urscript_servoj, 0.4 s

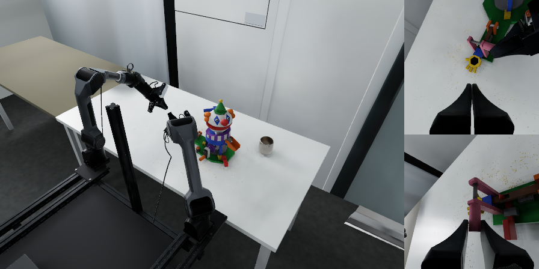R joints 55 126 -76 57 -23 15, 388 120 85, 73 45 -51, -8 -69 -72, 16. L joints 4 94 -60 -47 40 111, 391 221 157, 45 -40 -80, -88 -35 -32, 0. Camera -458 -636 948, 63 45 -63, 59 -81 1
servoj([0.9606, 2.2073, -1.3199, 1.0018, -0.3939, 0.2635]) # right
rq_move(215) # right
servoj([0.0729, 1.6390, -1.0442, -0.8176, 0.6977, 1.9432]) # left
rq_move(255) # left

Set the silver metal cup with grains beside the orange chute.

servoj([0.9637, 2.2093, -1.3266, 1.0323, -0.4047, 0.2276]) # right
rq_move(187) # right
